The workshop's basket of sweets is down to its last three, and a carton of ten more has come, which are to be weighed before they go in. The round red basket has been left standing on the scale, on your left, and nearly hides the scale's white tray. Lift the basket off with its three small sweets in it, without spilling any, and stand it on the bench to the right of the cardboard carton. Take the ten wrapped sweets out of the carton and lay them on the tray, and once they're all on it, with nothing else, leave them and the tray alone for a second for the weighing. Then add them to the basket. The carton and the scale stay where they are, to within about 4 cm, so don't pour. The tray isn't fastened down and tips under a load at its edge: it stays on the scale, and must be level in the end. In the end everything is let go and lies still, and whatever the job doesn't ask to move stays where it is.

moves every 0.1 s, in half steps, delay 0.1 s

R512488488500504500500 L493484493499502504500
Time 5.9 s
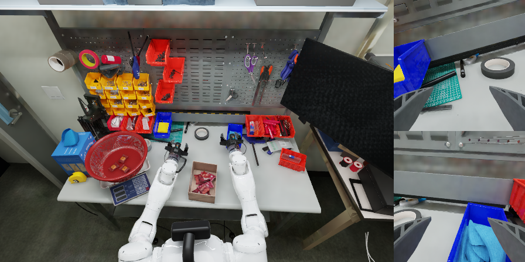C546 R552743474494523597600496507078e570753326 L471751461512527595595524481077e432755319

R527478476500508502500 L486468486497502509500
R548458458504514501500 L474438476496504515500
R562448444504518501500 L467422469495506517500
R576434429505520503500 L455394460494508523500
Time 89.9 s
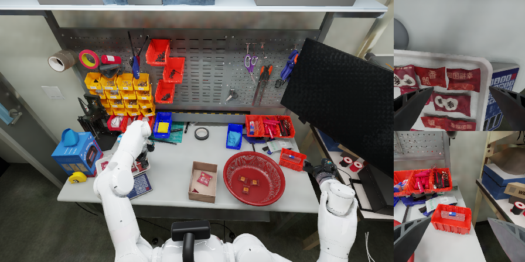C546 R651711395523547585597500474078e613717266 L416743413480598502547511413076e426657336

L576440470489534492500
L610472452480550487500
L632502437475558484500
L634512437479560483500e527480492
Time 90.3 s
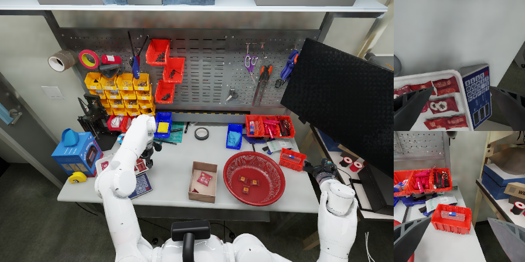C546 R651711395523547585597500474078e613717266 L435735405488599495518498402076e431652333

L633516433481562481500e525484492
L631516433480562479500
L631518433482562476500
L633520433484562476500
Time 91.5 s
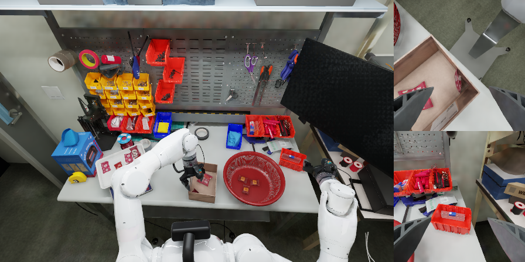C546 R651711395523547585597500474078e613717266 L497742374514595471424492436076e441653336

L498504498
hold
hold
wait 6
L498504500500500502460
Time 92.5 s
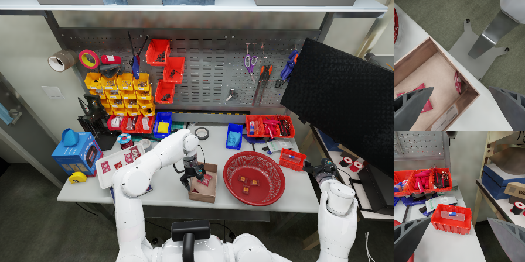C546 R651711395523547585597500474078e613717266 L497743374514595471424492436076e442653337

L496510503500500502460
L498516500500500500463
L498518500500500500482
L498518500500500500493e512494496
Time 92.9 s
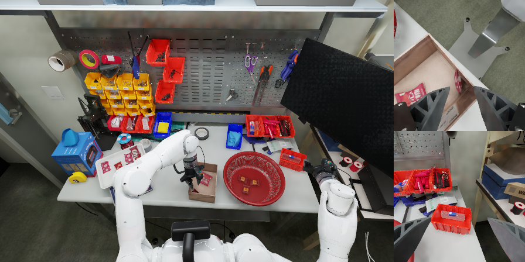C546 R651711395523547585597500474078e613717266 L497745374513595471423491436027e442654337

L498518500e514494496
L496522501
L498526500
L500532498
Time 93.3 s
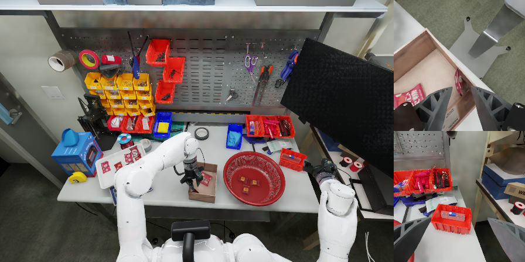C546 R651711395523547585597500474078e613717266 L497750375514595471424492436026e444654337

L500532498
L500530498
L498526498
L498520498
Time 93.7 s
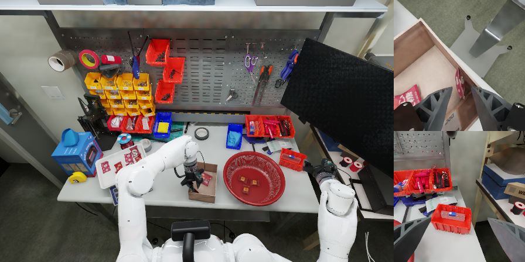C546 R651711395523547585597500474078e613717266 L497756374514595471424492436026e445655338

L500516500e512498498
L500508500e512496498
hold
hold
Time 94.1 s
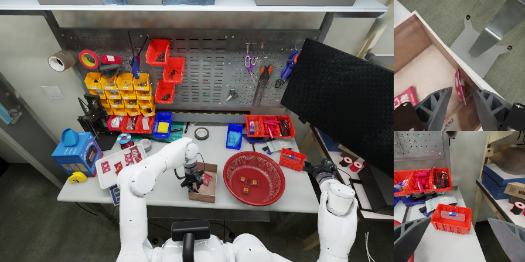C546 R651711395523547585597500474078e613717266 L497758374513595471423491436026e446656339

hold
hold
L500498500500498500474
L500498500500498500474
L500500500500500500487
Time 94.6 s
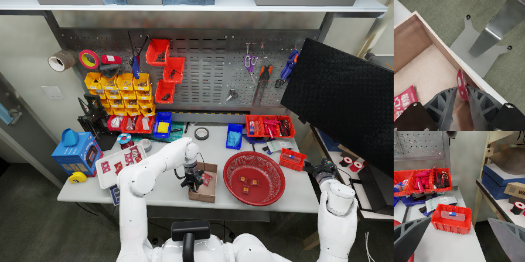C546 R651711395523547585597500474078e613717266 L497758374513595471424491436008e446656339

L500500502500500500493
L500500502500500500493
L500500500500500500493
hold
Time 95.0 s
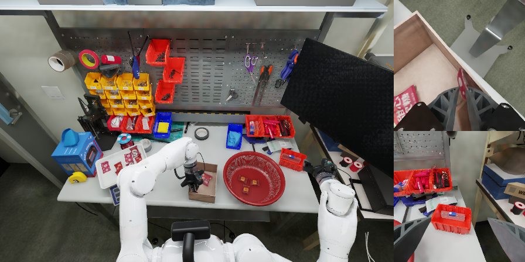C546 R651711395523547585597500474078e613717266 L497758374513595471424491436008e446655338

hold
L503480504
L503460508
L514430522506500497493
L519410529509500494493
L524388547519498491493
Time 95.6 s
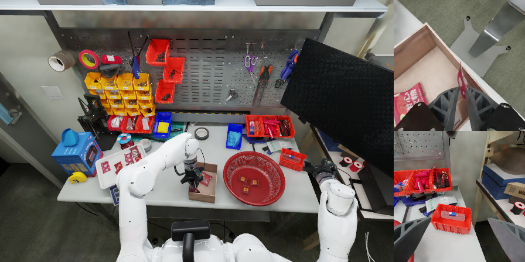C546 R651711395523547585597500474078e613717266 L498746377514595472424493436008e445652336

L521376559526498488493
L463402550536492486493
L406434535540486486493
L360472510537482490493
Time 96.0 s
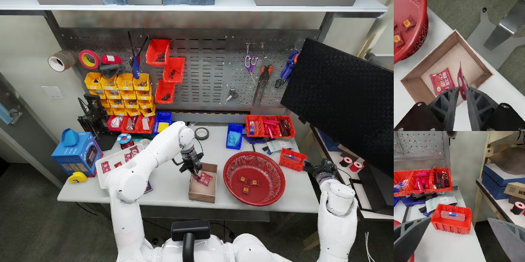C546 R651711395523547585597500474078e613717266 L491728387524597496428515433008e435644325

L356494496533482493493
L354506486530482495493e362508392
L357504490531482493493e362534392
L365504491531482491493
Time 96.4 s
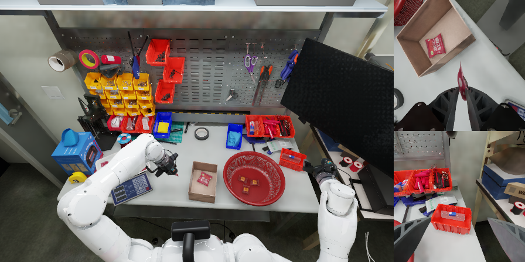C546 R651711395523547585597500474078e613717266 L461728388526594523437534431008e409643303

L363506491531482493493
L363506493532482495493
L366504495532482495493e394640391
L372502496532484495493e408676401
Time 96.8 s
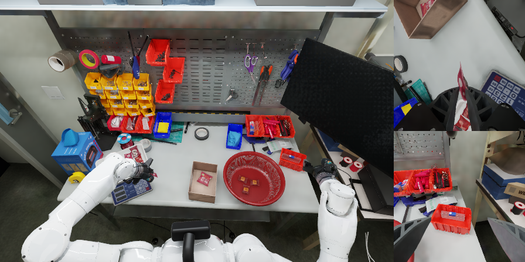C546 R651711395523547585597500474078e613717266 L431730387521586546446550432008e389658282

L433498498521492491493
L448494502519494493493
L444494503518492499493
L409500498522488499493e534456418
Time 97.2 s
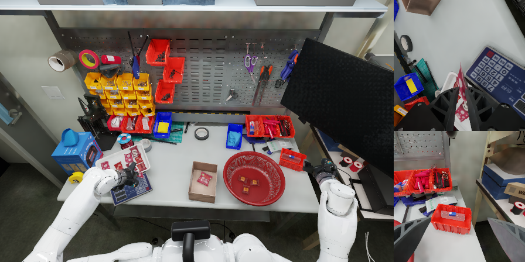C546 R651711395523547585597500474078e613717266 L417731387521578559452561437008e382674267

L370500496531484501493e551436409
L340512489529478504493
L344514488529478502493
L353520495529480502493e520482475
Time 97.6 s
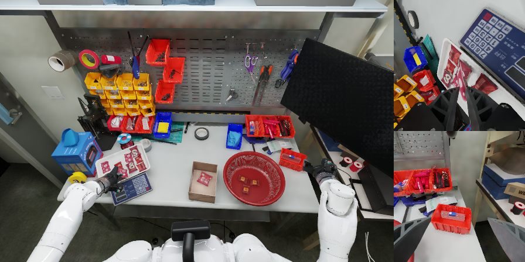C546 R651711395523547585597500474078e613717266 L390731388513562577457574448008e388668255

L360526498529480502493e510486496
L406558505514486502493
L452582516504492501493
L491568518
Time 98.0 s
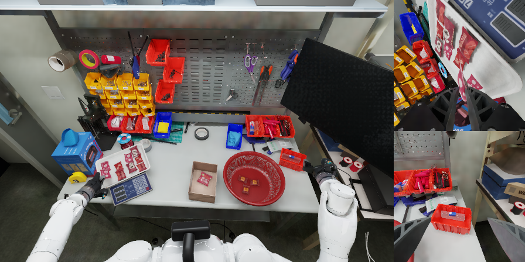C546 R651711395523547585597500474078e613717266 L371740390504551586460580455008e388668254

L497552509
L498524502e495498517
L500510500e500492510
hold
